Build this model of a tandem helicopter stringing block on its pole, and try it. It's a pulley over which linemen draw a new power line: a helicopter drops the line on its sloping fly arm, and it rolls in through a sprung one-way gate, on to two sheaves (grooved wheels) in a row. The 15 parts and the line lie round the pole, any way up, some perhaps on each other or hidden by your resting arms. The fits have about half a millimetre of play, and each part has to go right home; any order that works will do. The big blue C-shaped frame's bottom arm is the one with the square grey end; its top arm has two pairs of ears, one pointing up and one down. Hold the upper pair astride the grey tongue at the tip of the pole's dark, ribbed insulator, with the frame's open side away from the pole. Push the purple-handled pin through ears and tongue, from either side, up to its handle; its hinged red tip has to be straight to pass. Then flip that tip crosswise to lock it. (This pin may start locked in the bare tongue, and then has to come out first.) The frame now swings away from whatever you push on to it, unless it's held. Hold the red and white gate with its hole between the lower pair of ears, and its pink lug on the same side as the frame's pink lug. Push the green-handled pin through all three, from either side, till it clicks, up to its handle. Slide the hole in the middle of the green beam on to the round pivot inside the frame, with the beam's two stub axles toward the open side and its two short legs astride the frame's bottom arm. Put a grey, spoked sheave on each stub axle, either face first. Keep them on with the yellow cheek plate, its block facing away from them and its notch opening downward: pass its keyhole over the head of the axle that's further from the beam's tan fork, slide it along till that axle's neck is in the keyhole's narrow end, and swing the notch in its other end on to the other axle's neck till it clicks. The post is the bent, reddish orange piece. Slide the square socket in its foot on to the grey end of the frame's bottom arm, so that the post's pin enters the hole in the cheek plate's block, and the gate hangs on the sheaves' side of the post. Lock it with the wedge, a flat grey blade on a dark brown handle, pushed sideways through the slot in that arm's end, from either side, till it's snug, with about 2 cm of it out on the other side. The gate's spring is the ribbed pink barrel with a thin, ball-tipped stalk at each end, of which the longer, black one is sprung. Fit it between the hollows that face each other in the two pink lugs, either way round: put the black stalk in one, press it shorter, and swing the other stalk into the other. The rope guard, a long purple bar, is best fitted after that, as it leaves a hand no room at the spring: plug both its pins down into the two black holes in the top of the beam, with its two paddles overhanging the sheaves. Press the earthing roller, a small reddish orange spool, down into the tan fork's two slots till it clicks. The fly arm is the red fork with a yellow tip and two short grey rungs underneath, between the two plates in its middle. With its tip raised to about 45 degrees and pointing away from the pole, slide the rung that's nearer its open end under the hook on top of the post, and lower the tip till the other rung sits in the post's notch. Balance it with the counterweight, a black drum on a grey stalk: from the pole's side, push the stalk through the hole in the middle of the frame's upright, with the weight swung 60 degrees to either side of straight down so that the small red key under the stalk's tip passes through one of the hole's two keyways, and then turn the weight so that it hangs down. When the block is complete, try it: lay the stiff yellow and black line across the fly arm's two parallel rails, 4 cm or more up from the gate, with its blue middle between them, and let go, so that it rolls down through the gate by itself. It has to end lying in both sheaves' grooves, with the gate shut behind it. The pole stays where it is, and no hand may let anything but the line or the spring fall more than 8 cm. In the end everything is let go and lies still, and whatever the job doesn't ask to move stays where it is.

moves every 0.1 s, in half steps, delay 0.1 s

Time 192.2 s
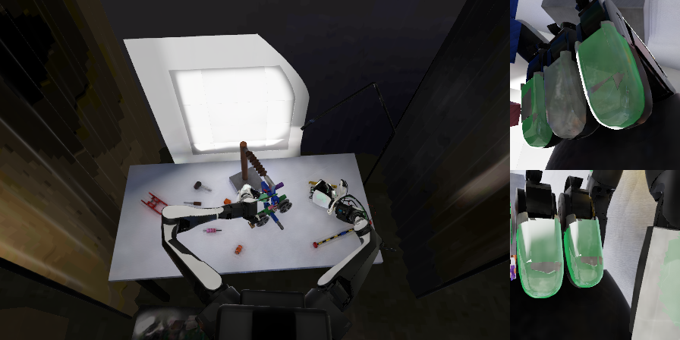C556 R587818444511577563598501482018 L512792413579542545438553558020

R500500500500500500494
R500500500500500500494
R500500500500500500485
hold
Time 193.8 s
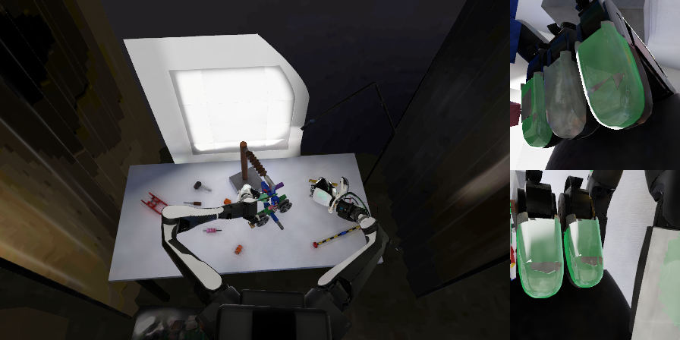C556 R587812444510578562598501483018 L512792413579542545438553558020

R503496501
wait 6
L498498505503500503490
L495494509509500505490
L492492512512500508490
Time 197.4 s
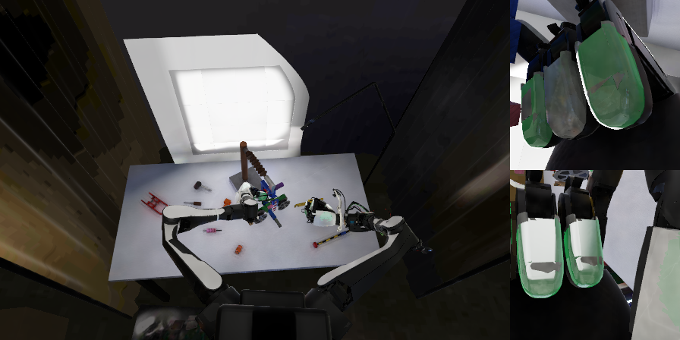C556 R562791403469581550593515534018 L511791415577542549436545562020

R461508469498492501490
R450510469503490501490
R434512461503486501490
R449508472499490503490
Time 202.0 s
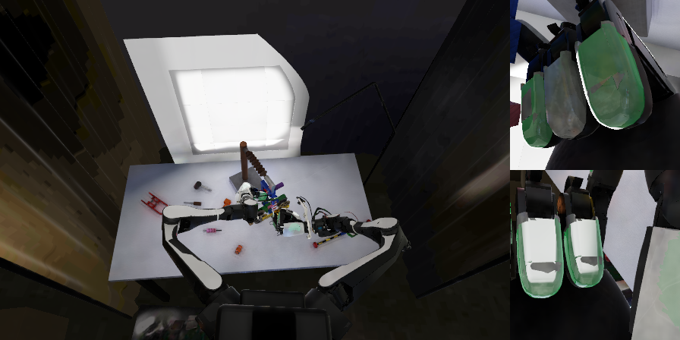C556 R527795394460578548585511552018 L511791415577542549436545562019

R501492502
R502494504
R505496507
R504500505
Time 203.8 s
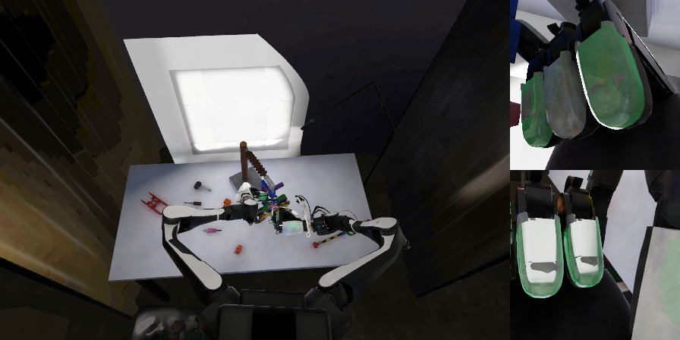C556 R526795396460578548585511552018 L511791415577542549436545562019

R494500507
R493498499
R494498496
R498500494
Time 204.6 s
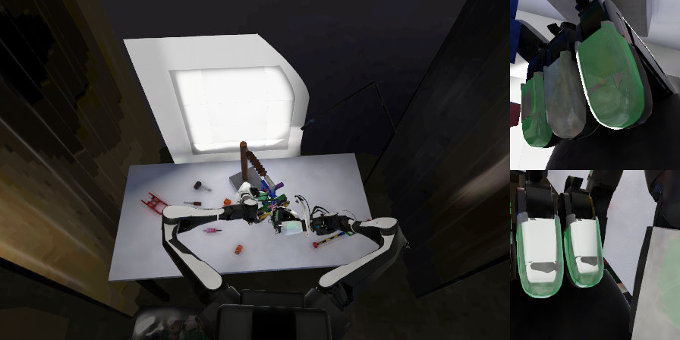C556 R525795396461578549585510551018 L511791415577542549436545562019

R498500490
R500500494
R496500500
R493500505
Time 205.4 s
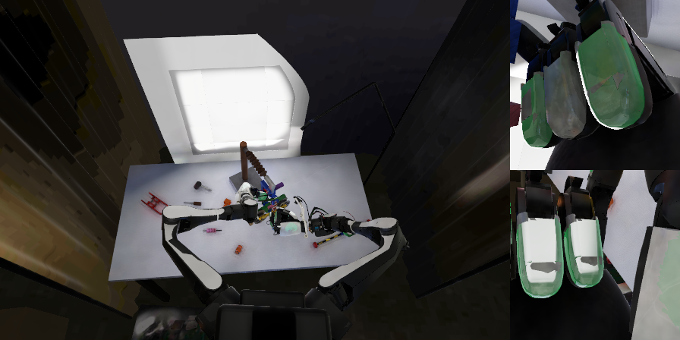C556 R524795395461578548585511552018 L511791415577542549436545562019

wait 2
R498500501498508501490
R495500504498516501490
R494504502501512493490
R496508500507504486490
R501506502506500489490
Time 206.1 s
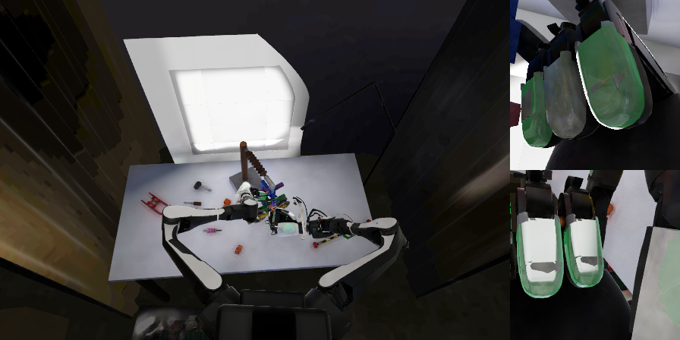C556 R523795395465578551588509547018 L511791415576542549436544563019

R503502503502498495490
R503502503500498496490
R502502499503496497490
R502502499503494497490
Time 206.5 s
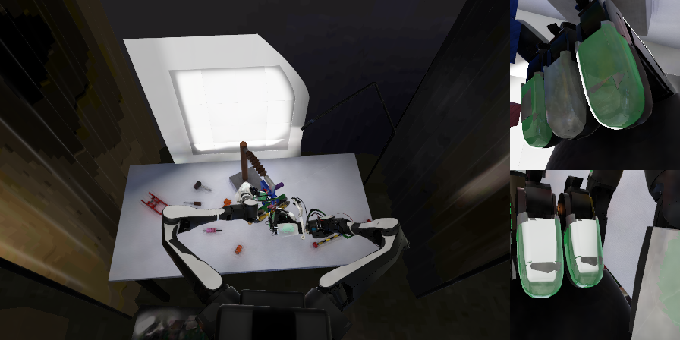C556 R523795394467579552587505548018 L511791415576542549436544562019

R504502498501494497490
R502500499502494499490
R502500499502492499490
R500500500502498499490
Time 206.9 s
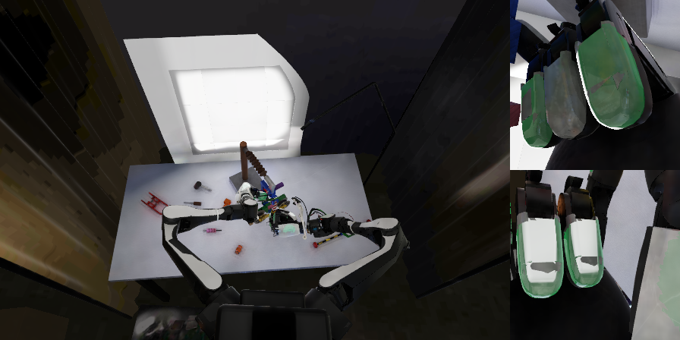C556 R523796394466579551585503552018 L511791415577542549436545562019

R498502501501506497490
R496504502501510497490
R497502503501510497490
R497504503500510496490
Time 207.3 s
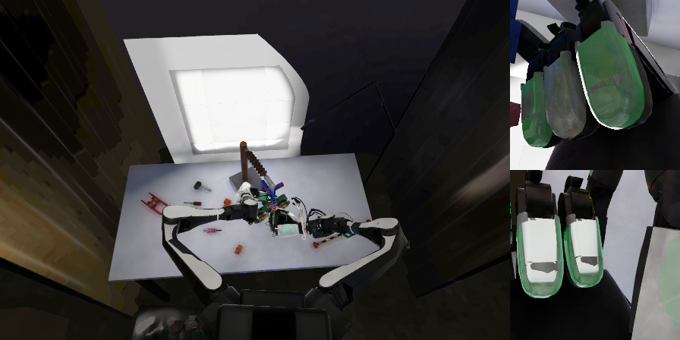C556 R523796394468579553587502550018 L511791415577542549436545562019

R498504505500512496490
R499506503501504497490
R502506499499496498490
R501504497500492500490
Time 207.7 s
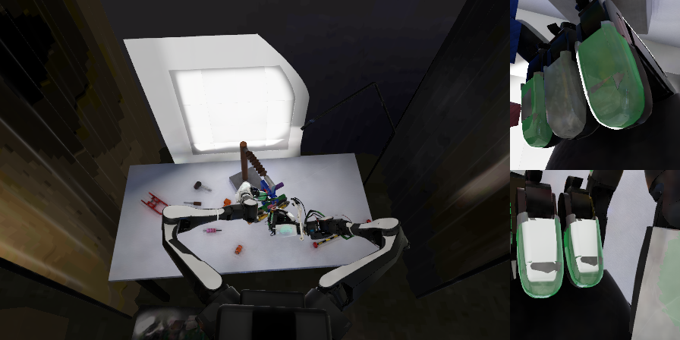C556 R522796395470579554588501547018 L511791415576542549436544563019

R501504497500490500490
R500504496498490501490
R500504496498492501490
R497506497500500500490
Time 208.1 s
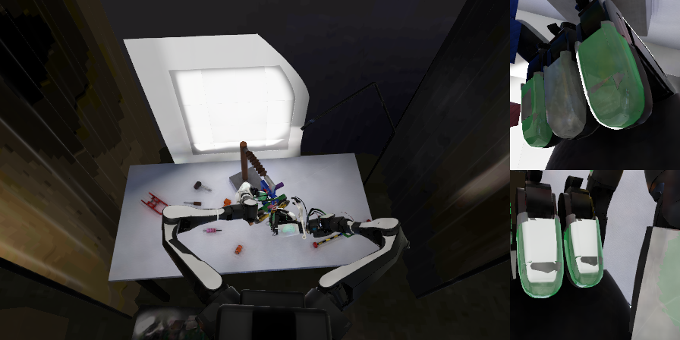C556 R523796395467578553586501552018 L511791415576542549436545562019

R493508499499508498490
R494512500499506498490
R497514499
R499510498
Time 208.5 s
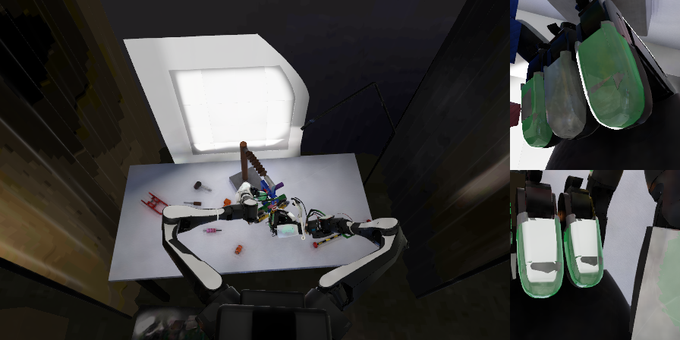C556 R523797394468578553587501550018 L511791415576542549436545562019

R497508499
R497502499
R497498499
R498496501
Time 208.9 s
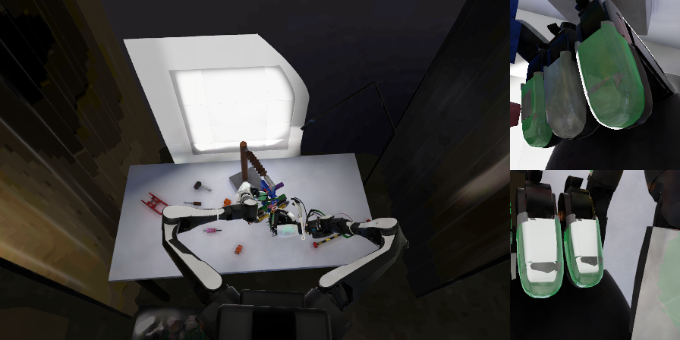C556 R523797395468578553587501550018 L511791415576542549436544562019

R501494502
R500498500
hold
hold
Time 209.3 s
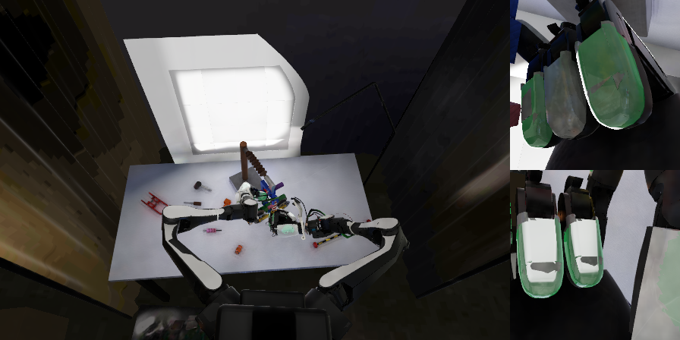C556 R523797394469579553587501550018 L511791415577542549436545562019

hold
R501500502502502499519
R501500502502502499519
R500500500500500500515
R500500500500500500509
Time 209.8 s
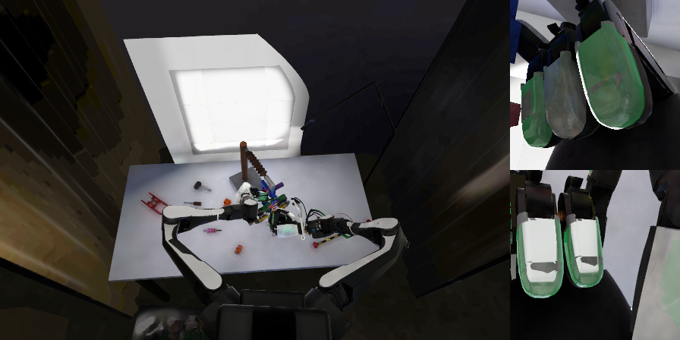C556 R523797394469579553587500549023 L511791415577542549436545562019

R500500500500500500507
R500500500500500500506
R500500500500500500505
hold
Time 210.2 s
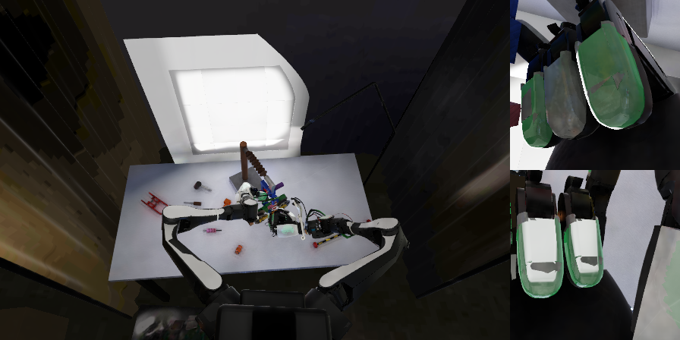C556 R523797395469579553587500549027 L511791415577542549436545562019

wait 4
R514496477
R527492452
R533496445
R537500450
R528502473 L498500501500500500529
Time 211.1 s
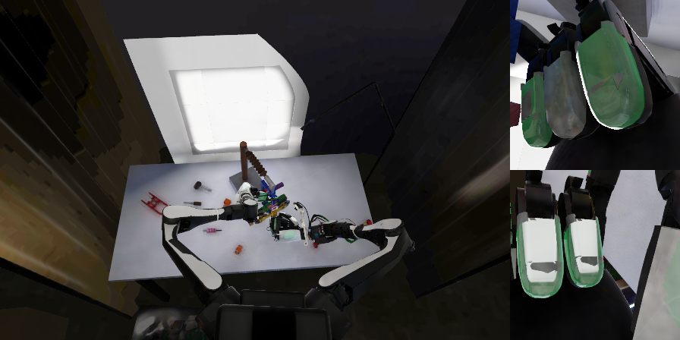C556 R525795387468578554587501550027 L511791415577542549436545562019

R517504489 L498500501500500500529
R508502499 L500498500500500500521
R504500498 L510494498501502497513
L510494498501502497509
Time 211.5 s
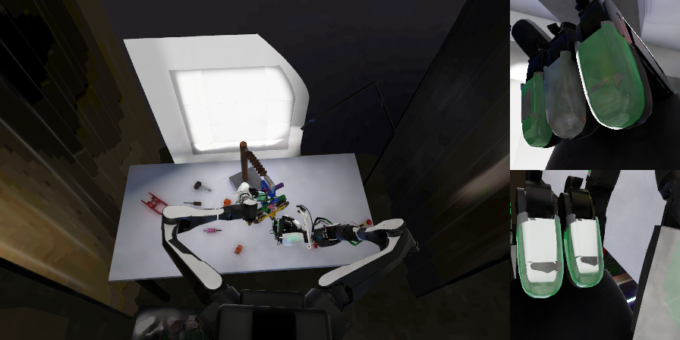C556 R528795385469578553587501550027 L509792415575543550434544561036

L508496499499502498506
L506498498499502498505
L504498498500502500505
L502498499500500500505
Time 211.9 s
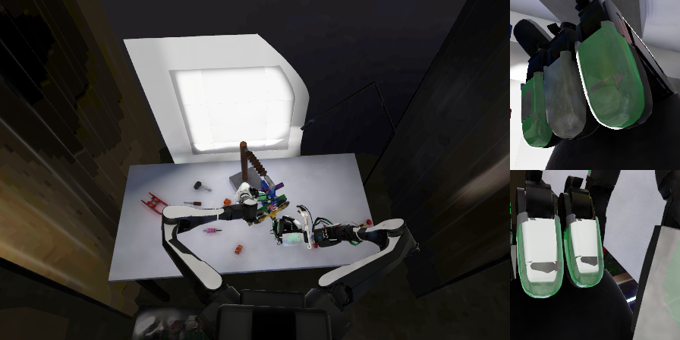C556 R528795385469579553587501550027 L510792415576543549435545561039

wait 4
L480498484
L460494467
L436504473506500504500
L421516488511498511500
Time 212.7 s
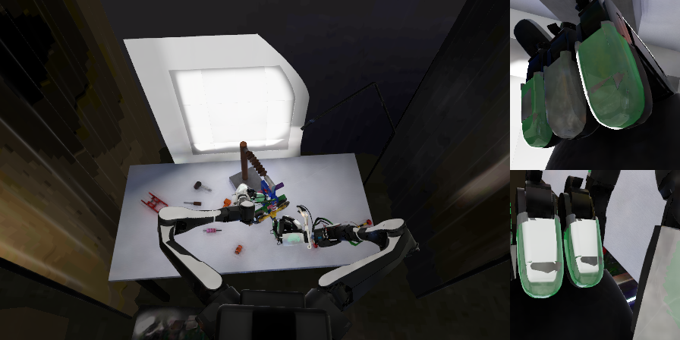C556 R528795385469579553587501550027 L506790413576542550435544562039

L424522495511498511500
L429524506513502514500
L431528516514504518500
L429532521514504518500
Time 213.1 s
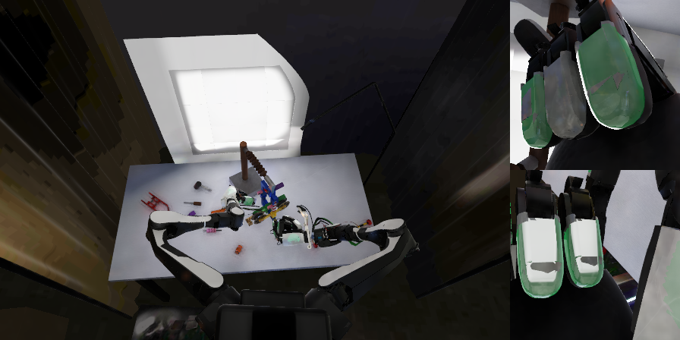C556 R528795385469579553587501550027 L493794413573542553433533566039

L448524515509502511500
L442524511509504516496
L435526510513510521500
L430530510513510521500
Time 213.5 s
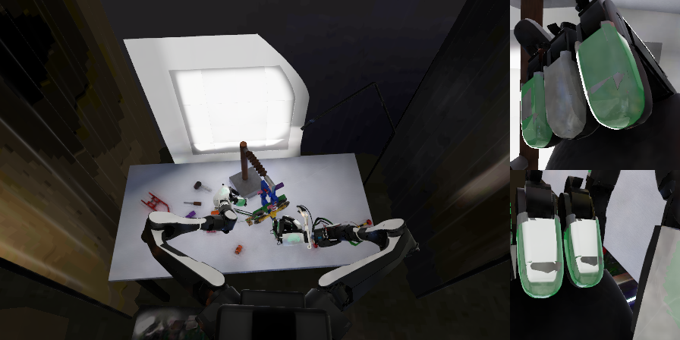C556 R528795385469579553587501550027 L483798416572544554433520572039

L425532503510514524500
L424532500509518527500
L438526498504512520500
L436526492503514523500
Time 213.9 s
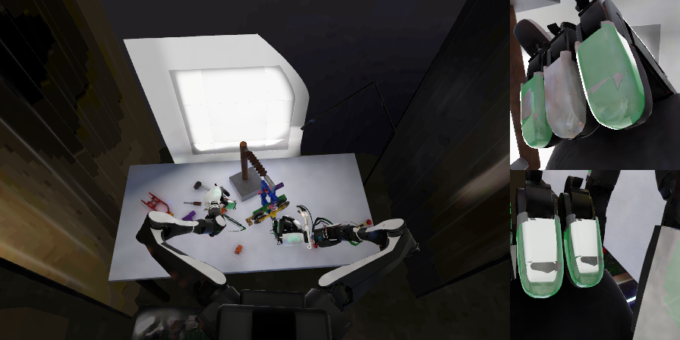C556 R528795385469579553587501550027 L471804416570550551439505579039

L434528487504522524500
L445524488500516520500
L442524485499516522500
L441526479497524525500
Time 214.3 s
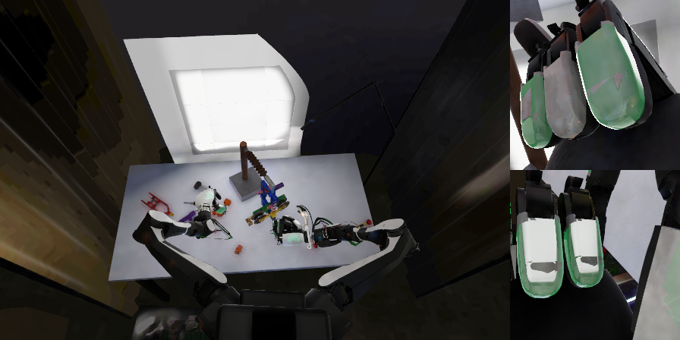C556 R528795385469579553587501550027 L461808414569559543450495586039

L451522482497516519500
L444520480495514519500
L443524472493522525500
L449520478493516520500
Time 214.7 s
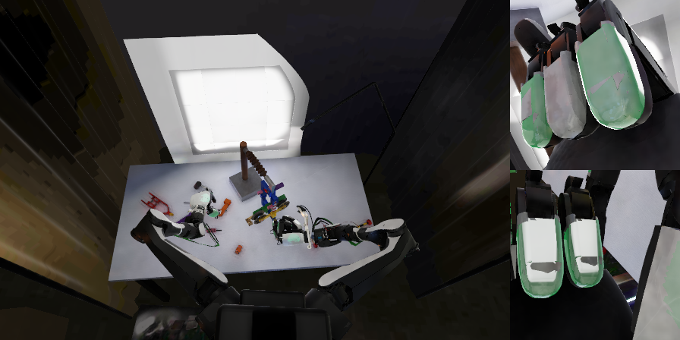C556 R528795385469579553587501550027 L453812410566568532464491593039

L449516478493514518500
L452516474493516518500
L450518473491516519500
L468510485494508511500
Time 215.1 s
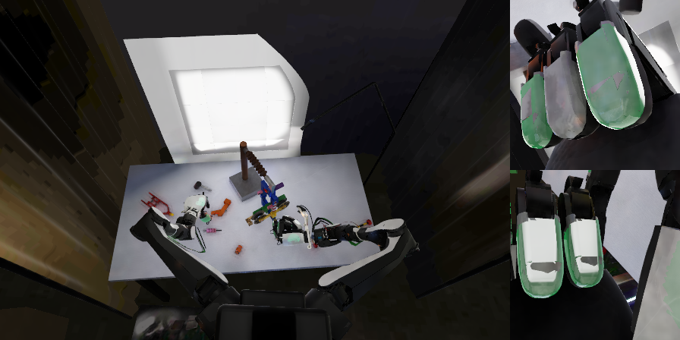C556 R528795385469579553587501550027 L445816405560577521476492597039

L473506487496506510500
L475508487495508509500
L474508485493508509500
L476506489495506509500
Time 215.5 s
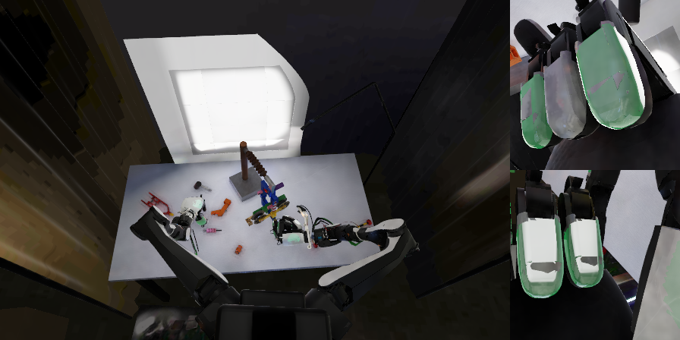C556 R528795385469579553587501550027 L441818402557581515482494598039

L479504491497504508500
L481504491496504506500
L483504490496504506500
L481504491496504506500
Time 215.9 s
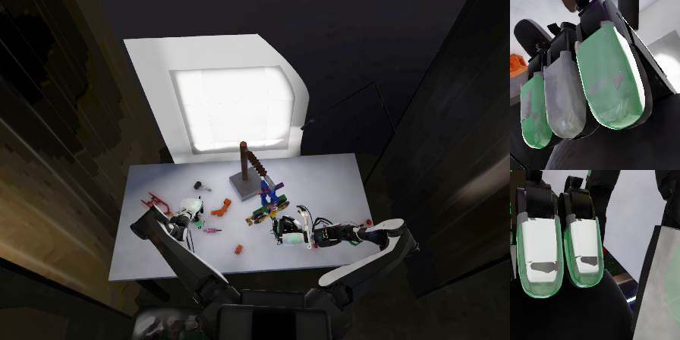C556 R528795385469579553587501550027 L438819401554583511486496599039

L484504494498504505500
L488502497
L493500499
hold
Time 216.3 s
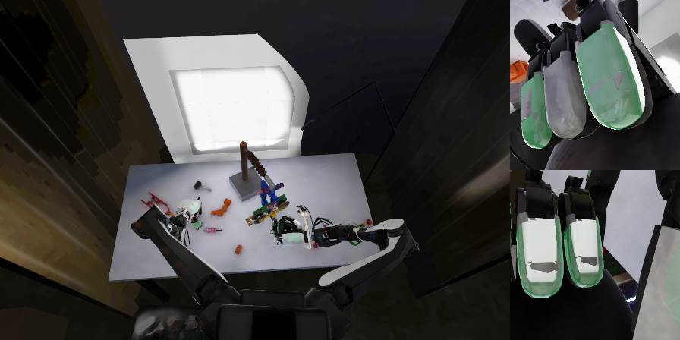C556 R528795385469579553587501550027 L436819399552585509488497599039

hold
hold
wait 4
L524498516
L549494534
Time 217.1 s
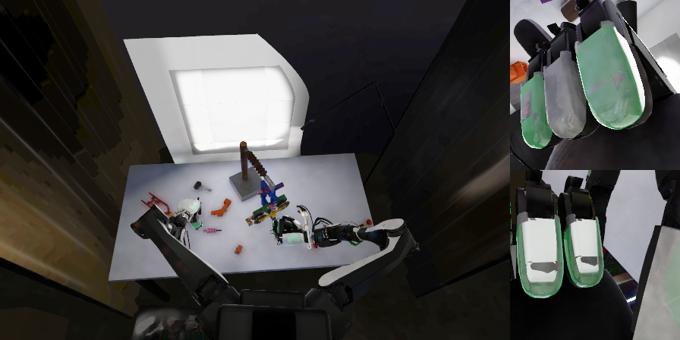C556 R528795385469579553587501550027 L435820400551586509488497599039

L559490538499500498500
L559504532
L561522526
L555532516
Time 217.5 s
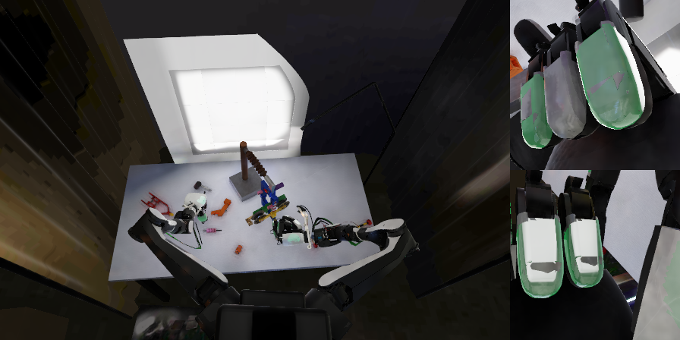C556 R528795385469579553587501550027 L443818407548587509488496599039

L542534508500502496500
L522524501501502497484
L512516497500500500484
L504510498500500500482
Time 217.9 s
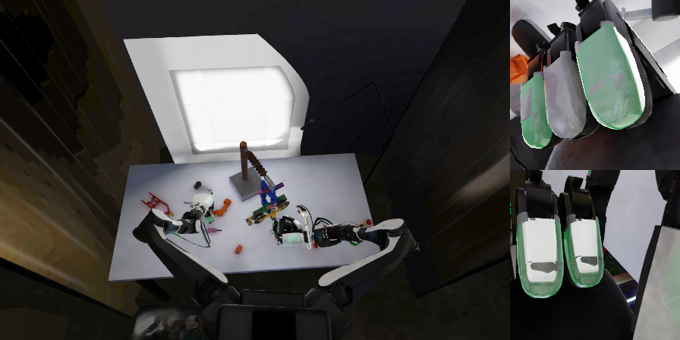C556 R528795385469579553587501550027 L449823408550586509488496599031

L506508498499500498489
L506508498500500500485
L504506498500500500489
L506506498499500498489
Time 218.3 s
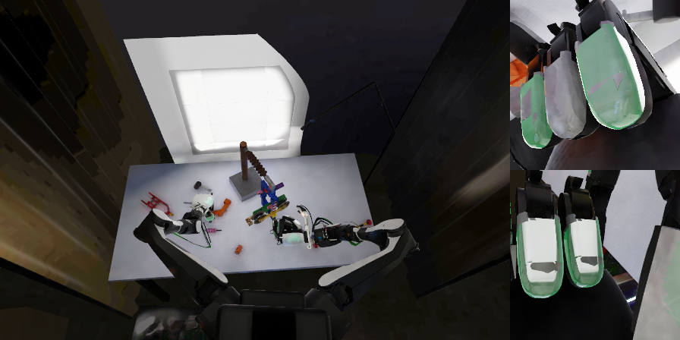C556 R528795385469579553587501550027 L449824409550586510488496599012

L504506498499500498491
L504504498498502501491
L503504497498502501491
L505504496
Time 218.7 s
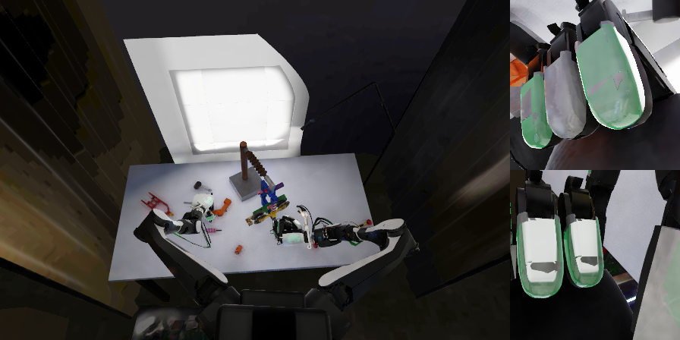C556 R528795385469579553587501550027 L449824409550586510488496599012

L505504496
L503504497
L504486498
L504468498
L500458500
L498450505
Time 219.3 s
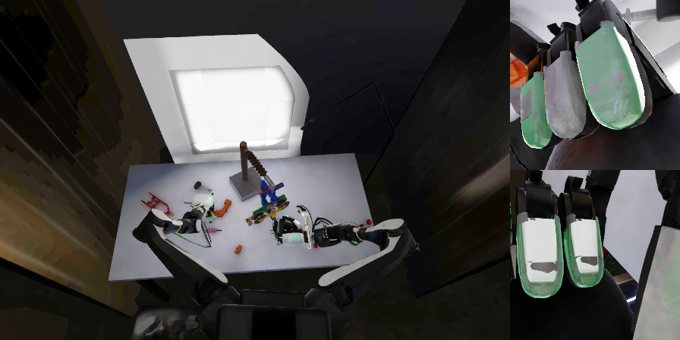C556 R528795385469579553587501550027 L450822407550586507489498599012

L494464507
L494480507
L496490506
L498492505
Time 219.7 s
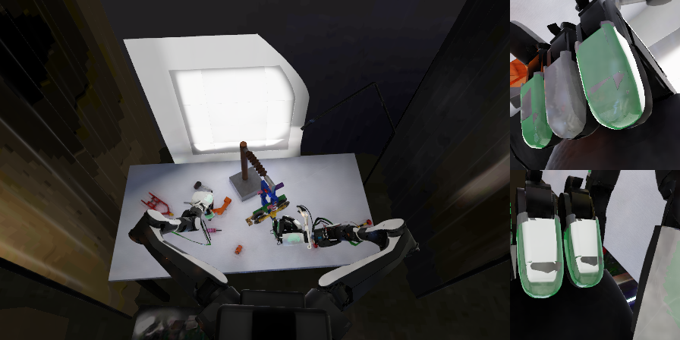C556 R528795385469579553587501550027 L449818408550586507489498599012

L498492505
L498492505
L497494503
L497496503
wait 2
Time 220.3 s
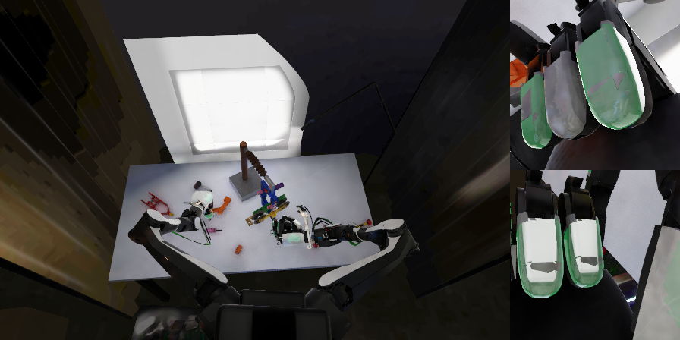C556 R528795385469579553587501550027 L449817408550586508489497599012

hold
R514492512491516499500 L495480498499496498491
R529484522485530500500 L490462496498494496491
R539476525484536498500 L470470486495480493491
R542476523483538496500 L451488477492468490491
R544476523482538499500 L458500468487466486491
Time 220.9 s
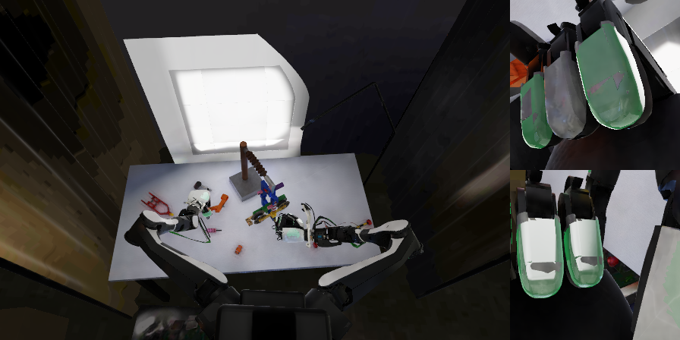C556 R533793388479585549595505531027 L446812407553584512479500598012

R544478523483536501500 L467504464487468484491
R546482522483536501500 L483502464489468483491
R545484520483536501500 L491502463489468483491
R545486518481536501500 L505502461487468479491
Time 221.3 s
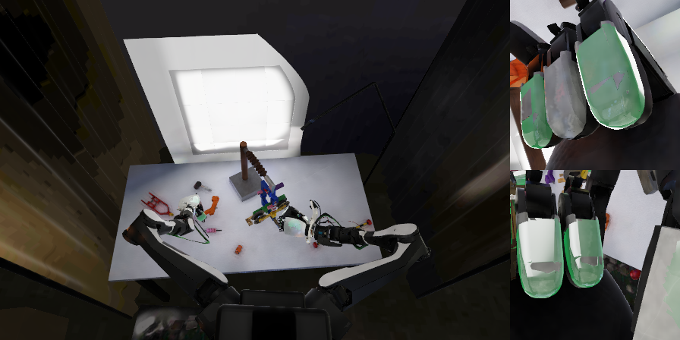C556 R541791392491591540600508505027 L440813401559578519457512589012

R543488519482534503500 L512504460486470478491
R543488519483534505500 L524502459488472477491
R541492520481534506500 L530502457488472477491
R539494520482534508505 L540500455487472473491
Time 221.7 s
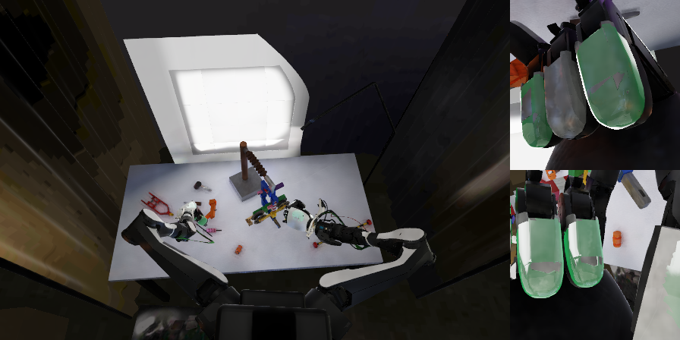C556 R549790395496596527597510479027 L443813394566570527441527576012

R539494520482534510505 L546500455487474473491
R535496520481532510500 L552500454487474473491
R530498520479532513500 L557500454487474473491
R523498523480530515500 L563498454486476471491
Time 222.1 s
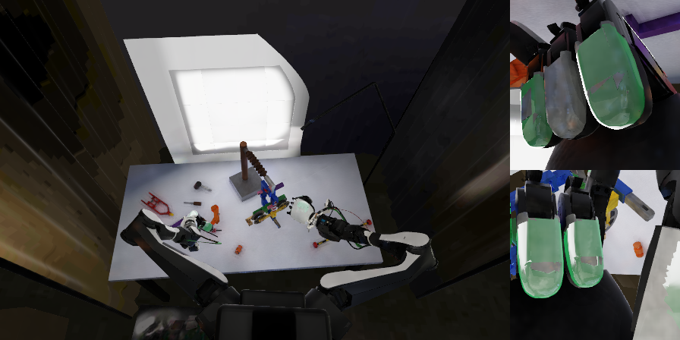C556 R556791397494599512589511456028 L451813385572560535434545560012

R519500525480528515500 L565496453483478470491
R510498519489516509500 L543498469488488481491
R504498520489516511500 L546496470490488482491
R505502522483522516500 L557492465486480478491
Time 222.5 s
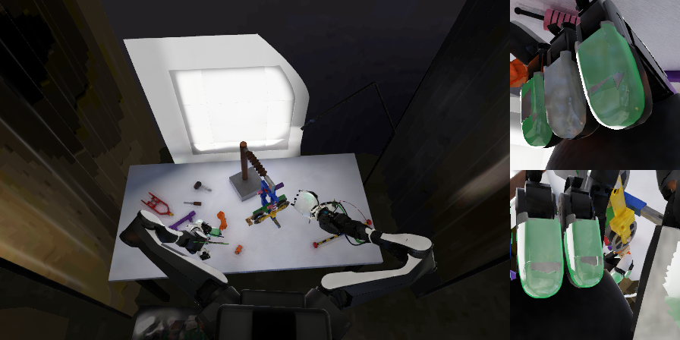C556 R560792400487599501579511440028 L461812378576551540435560546012

R503500518488516512500 L543494473489486483491
R500498522490514513500 L551492467490490481491
R496500521484518518500 L559490464486484478491
R497500519488514514500 L547494472489488483491
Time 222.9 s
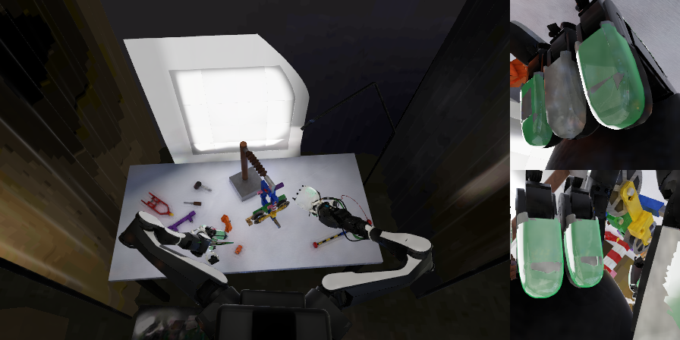C556 R561793403477597492570511429028 L469811373576545546438571533012

R492498523487514516500 L556490468487490479491
R489500524483516520500 L561488465484484477491
R492498523487512514500 L551488472487488479491
R485494526487510516505 L556486468485492480491
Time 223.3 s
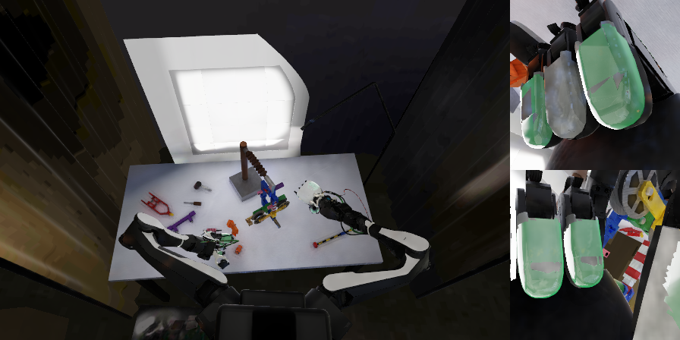C556 R560793406466593485561509421028 L478809368577539551445581520012

R478496525481514523505 L561482465482486477491
R481494523487510516500 L552486474488490481491
R477492527488508518500 L557484470487492479491
R466492527482510525500 L560480468481486475491
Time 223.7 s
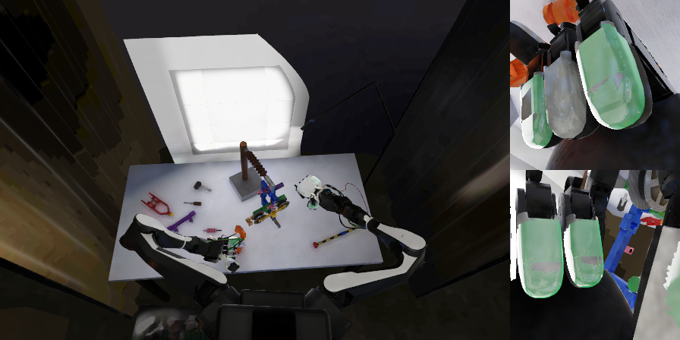C556 R558793409453586478553507415029 L487806363577534554455589507012

R471492525486506519500 L552482474485490480491
R466488527485504521500 L558478473484492478491
R456486529481506527500 L563474474479486476491
R465488526487504521500 L550480479486492482491
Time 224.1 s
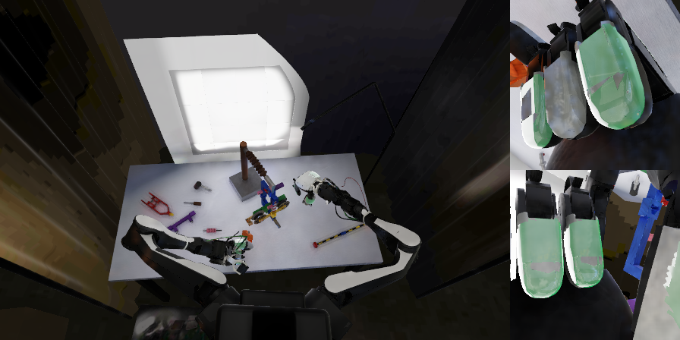C556 R553791413440575471546503411029 L497802358575531558467594493012

R458484524485502521500 L552478480485492480491
R444480526479502528500 L559474481479486476491
R433472532479502533500 L571468488476482473491
R426470531477498533500 L572468491475482471491
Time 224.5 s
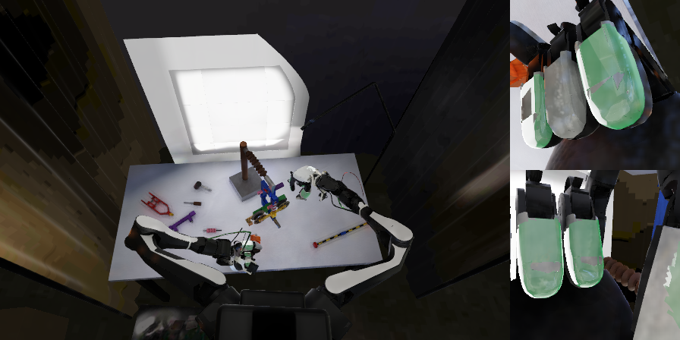C556 R545788417427558465543499410029 L506798355573528562482596477012

R421470524477494533500 L571470503478482473491
R418470522479494533500 L567472509476482473491
R443482513486494519500 L545482509487490484491
R441486505486492519500 L541484520487488484491
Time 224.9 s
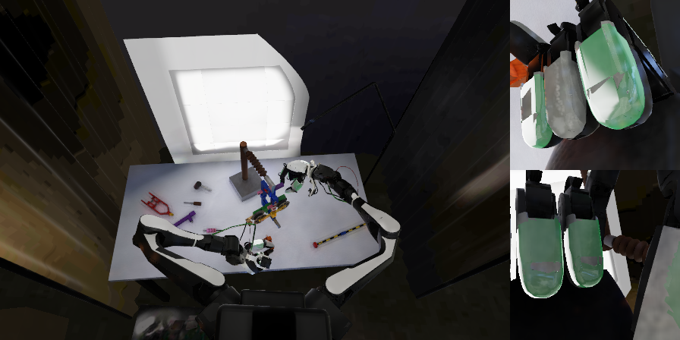C556 R533782421417535457544495410029 L519792355569527567502592461012

R429480502481490527500 L549482529480482483491
R423488491485492521500 L555480542481478480491
R423504478494494511500 L548482543486482482491
R429506471496494506500 L539488536488486488491
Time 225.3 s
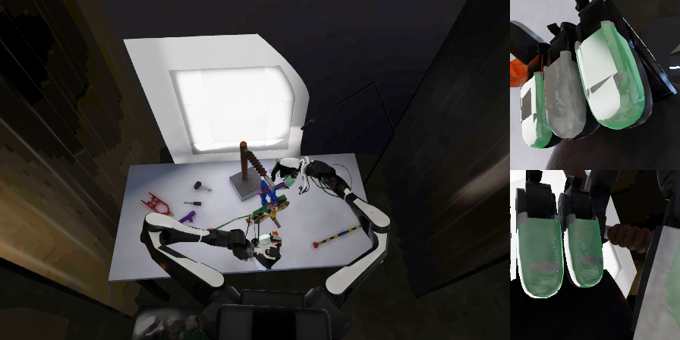C556 R522778421414519452548494412029 L526789361563529572517585451012

R451506477495496504500 L525492524492490492491
R470506485 L523492523492492492491
R478506490 L521494524492490492491
R484504492 L520494526495490493491
